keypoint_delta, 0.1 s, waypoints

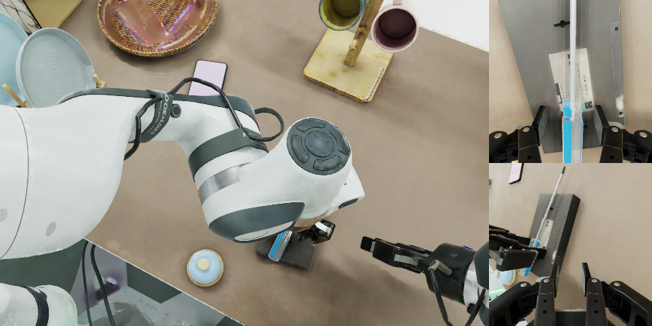R 217 676 148, -56 71 43, 79 61 3, 30. L 78 725 190, -1 100 0, 89 1 -46, 55. Camera 760, 0 92 40, 100 0 0

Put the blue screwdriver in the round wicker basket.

R499499501505505498498499497 L500498500451499525549501474
